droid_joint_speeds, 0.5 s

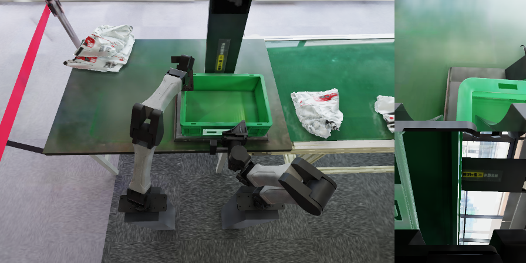R joints 45 73 7 64 47 -90, 289 -178 156, 100 -4 -3, 3 3 100, 34. L joints -21 128 115 -38 -17 -17, 526 86 104, 66 6 -75, 5 -100 -4, 52. Camera -140 34 914, 47 -2 -88, -2 -100 1

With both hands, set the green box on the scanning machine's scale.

[0.31, -0.35, -0.13, -0.22, 0.25, 0.01, 0.54, -0.03, -0.11, 0.22, -0.34, -0.02, -0.03, 0.30]
